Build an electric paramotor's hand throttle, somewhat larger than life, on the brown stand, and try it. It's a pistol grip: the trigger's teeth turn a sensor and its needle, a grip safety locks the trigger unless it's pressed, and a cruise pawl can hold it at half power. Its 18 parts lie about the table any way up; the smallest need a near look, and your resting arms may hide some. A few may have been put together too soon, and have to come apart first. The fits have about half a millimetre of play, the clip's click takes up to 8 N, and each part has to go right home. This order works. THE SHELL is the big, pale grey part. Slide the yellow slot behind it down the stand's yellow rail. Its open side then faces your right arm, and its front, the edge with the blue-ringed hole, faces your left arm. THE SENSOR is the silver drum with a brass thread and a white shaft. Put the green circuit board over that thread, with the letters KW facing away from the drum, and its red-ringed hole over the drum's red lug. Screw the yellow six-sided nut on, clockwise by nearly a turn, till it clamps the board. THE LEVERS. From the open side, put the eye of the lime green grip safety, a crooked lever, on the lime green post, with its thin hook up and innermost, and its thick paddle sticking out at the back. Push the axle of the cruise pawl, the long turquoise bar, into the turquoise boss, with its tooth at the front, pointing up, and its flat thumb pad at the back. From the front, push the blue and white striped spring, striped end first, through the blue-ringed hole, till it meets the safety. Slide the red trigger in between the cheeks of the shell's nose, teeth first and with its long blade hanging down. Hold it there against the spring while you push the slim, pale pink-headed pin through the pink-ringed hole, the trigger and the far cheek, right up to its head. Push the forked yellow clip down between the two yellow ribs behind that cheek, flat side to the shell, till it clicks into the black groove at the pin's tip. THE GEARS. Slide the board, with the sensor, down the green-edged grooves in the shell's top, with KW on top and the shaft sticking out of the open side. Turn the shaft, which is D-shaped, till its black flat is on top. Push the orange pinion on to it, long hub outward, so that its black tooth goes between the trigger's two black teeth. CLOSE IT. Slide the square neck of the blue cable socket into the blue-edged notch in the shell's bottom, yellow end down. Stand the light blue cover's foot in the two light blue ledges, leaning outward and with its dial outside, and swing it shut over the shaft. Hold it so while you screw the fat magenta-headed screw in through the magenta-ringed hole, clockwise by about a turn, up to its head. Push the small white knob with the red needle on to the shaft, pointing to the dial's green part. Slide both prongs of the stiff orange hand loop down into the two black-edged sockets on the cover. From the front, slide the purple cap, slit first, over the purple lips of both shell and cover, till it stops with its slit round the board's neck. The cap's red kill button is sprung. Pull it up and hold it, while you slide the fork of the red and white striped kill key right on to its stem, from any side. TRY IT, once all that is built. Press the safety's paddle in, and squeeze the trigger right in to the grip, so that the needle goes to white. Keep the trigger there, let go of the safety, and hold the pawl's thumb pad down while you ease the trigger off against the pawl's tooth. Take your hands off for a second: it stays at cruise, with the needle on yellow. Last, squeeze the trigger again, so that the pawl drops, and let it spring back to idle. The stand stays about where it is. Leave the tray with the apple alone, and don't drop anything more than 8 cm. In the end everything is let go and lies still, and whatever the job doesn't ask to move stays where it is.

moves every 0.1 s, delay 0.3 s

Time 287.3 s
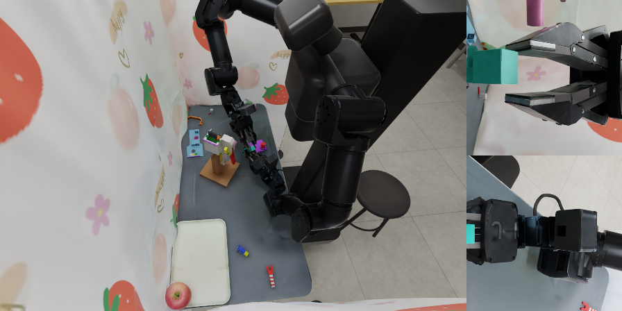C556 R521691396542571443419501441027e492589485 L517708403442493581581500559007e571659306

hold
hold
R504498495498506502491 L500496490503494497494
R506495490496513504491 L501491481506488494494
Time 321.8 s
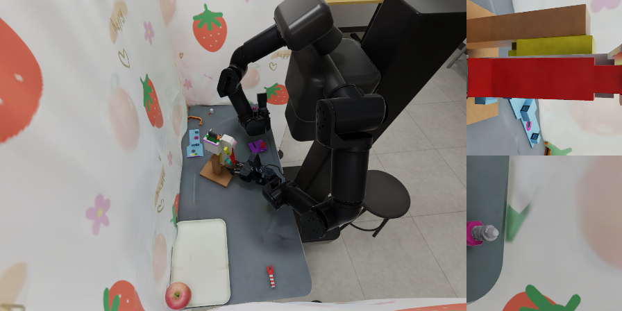C556 R534732491482550585598502520045e506645461 L497726390414527544546501589025e579661309

R499504508
R499503506
R500503506
R499503506
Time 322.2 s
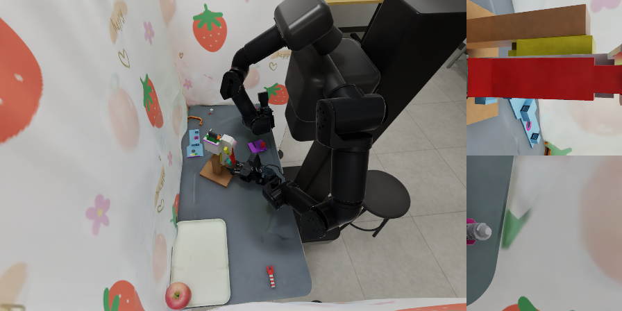C556 R534734494475551583596501528045e508647461 L497726390414527544546501589025e579661309

R499503506
R500502503e503502507
Re503502506
R502500501
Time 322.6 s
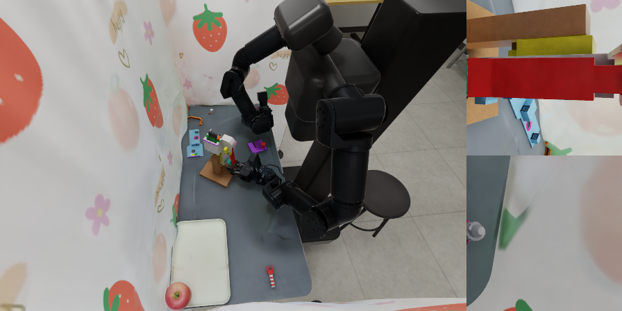C556 R533735497475551583596501528045e509647463 L497726390414527544546501589025e579661309

hold
R501500500500500500460
R501500500500500500460
R501500500500500500468
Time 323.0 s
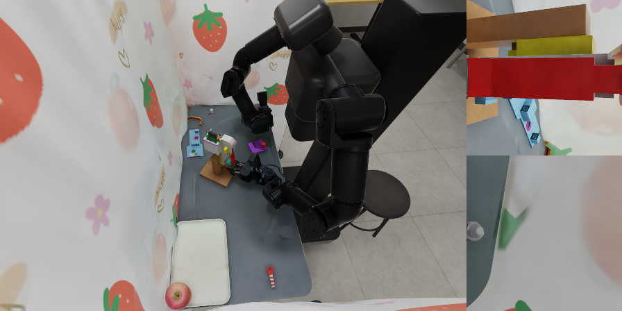C556 R533735497475551583596501528045e509648464 L497726390414527544546501589025e579661309

R500500500500500500479
R500500500500500500479
R500500500500500500479
hold
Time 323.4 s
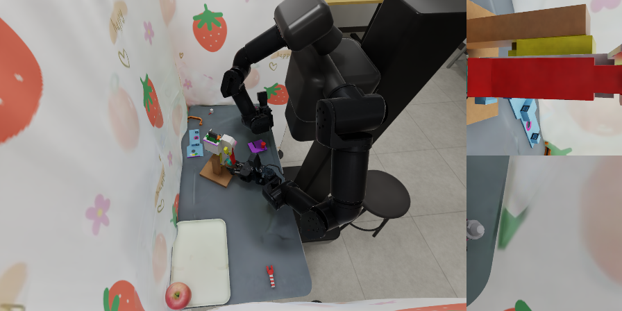C556 R534735497475551583596501528023e509647465 L497726390414527544546501589025e579661309

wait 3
R499484498498499498490
R497469496497498497490
R489473489493496494490
R484485483489493491490
R484491478487493490490e484476506
R485494477487494490490e485476506
R482495475486493490490
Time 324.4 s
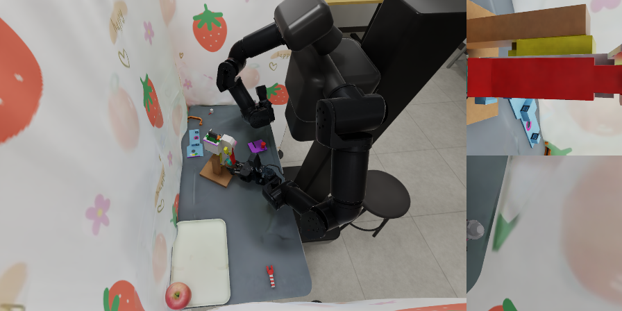C556 R532727494475559577594495533023e503640468 L497726390414527544546501589025e579661309

R484496476486493490490
R486497476487494489490e490476513
R487497475487494489490e484467504
R482496472485491489490
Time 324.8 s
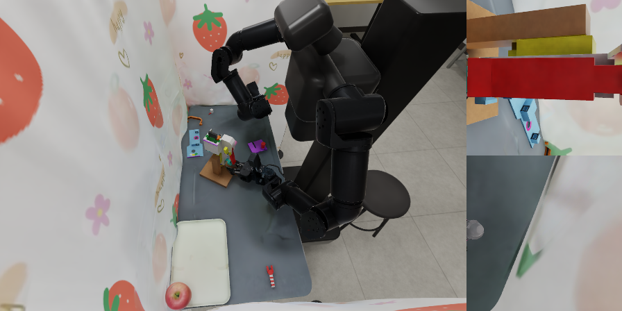C556 R526725485479576562588488545023e499632472 L497726390414527544546501589025e579661309

R482495474485491489490
R481493477487491489490e478439480
R478493480488490491490e485443482
R476494482488491492490
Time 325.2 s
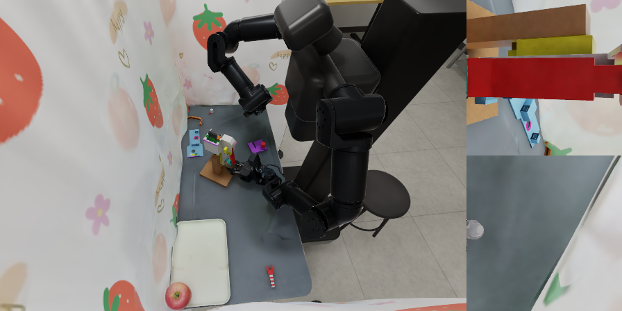C556 R523726475489589544582483555023e494620475 L497726390414527544546501589025e579661309

R479495483489492491490
R479495482489492491490
R479496482488493491490e503473514
R478497483488493491490e505481520
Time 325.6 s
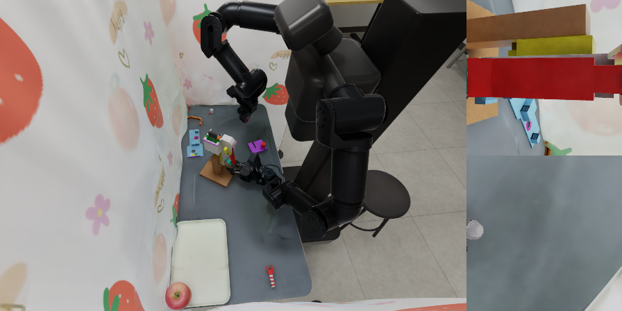C556 R518725464501597524571482568023e488600471 L497726390414527544546501589025e579661309

R480498482488494491490
R480499481488494491490
R481500481488494491490
R481502481488494491490e503510514
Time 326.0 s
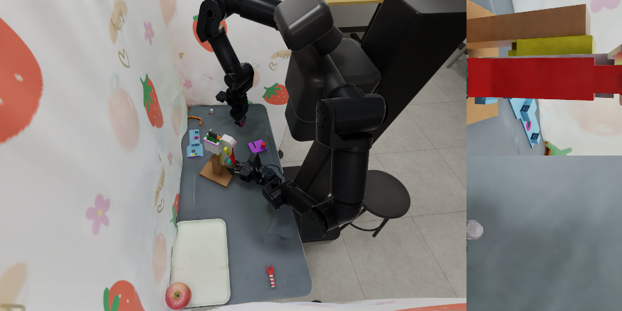C556 R512724455515599507560485579023e489590475 L497726390414527544546501589025e579661309

R482504480488493490490e502518511
R484507480488494490490
R486509482489494491490
R491508489493496494490
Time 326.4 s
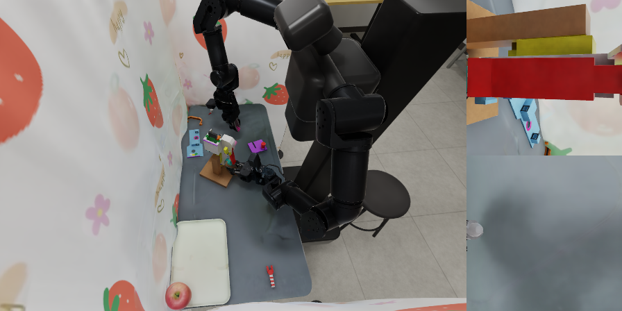C556 R506724446530595491549492587023e490591480 L497726390414527544546501589025e579661309

R495512496497498498490
R499513498498499499490
R501513498
R500511498499499499490
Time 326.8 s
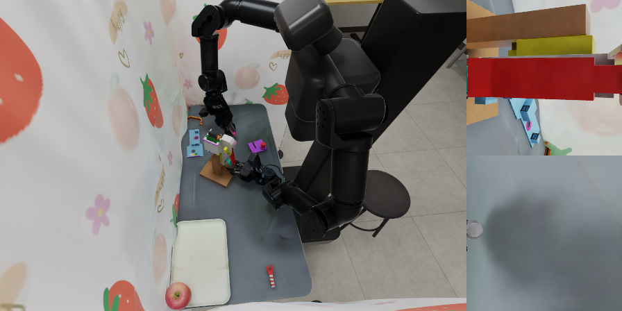C556 R501726440541589482543499590023e490600480 L497726390414527544546501589025e579661309

R500509498
R499508499e499508491
R500507498500499499490e499507491
R500508499
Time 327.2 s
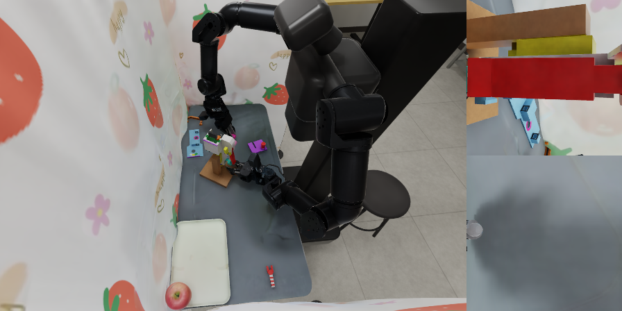C556 R501731439543588480542500591023e491605479 L497726390414527544546501589025e579661309

R500507500499499499490
R501503499
hold
hold
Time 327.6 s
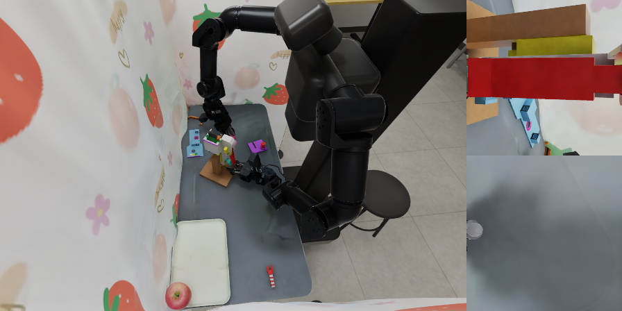C556 R501734439544588480541500591023e490608476 L497726390414527544546501589025e579661309

hold
R499503500501500502490
R498506500502500503490
R500504500
R500503500
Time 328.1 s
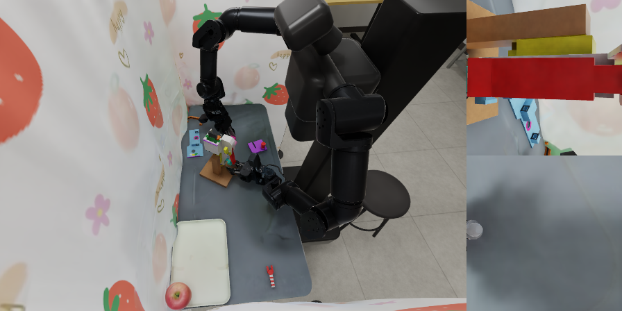C556 R501734439544588480541501591023e491609476 L497726390414527544546501589025e579661309

R501503501
R500502501
R500502501
R500502501
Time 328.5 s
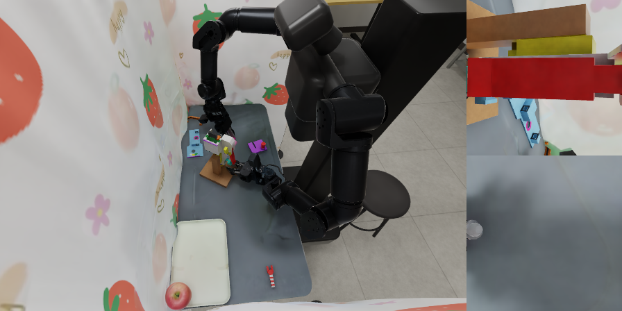C556 R501736439542589481541500591023e491610476 L497726390414527544546501589025e579661309

R500500500
hold
R500499500
hold
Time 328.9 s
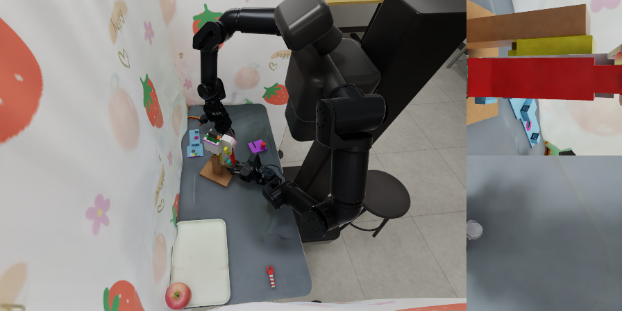C556 R501736439542589481541500591023e491610476 L497726390414527544546501589025e579661309

hold
hold
hold
hold
